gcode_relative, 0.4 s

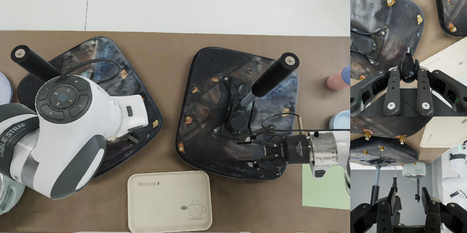R 449 -181 238, -7 91 -42, -100 -7 1, 45. L 499 152 250, -5 0 -100, -49 -87 3, 26. Camera 450 15 874, 15 -1 -99, 1 -100 1

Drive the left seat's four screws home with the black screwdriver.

T1 G91 G1 X0.0 Y0.0 Z0.0 A0.0 B0.0 C0.0 S45.2
T2 G91 G1 X-31.0 Y49.1 Z2.2 A0.0 B0.2 C7.7 S0.0
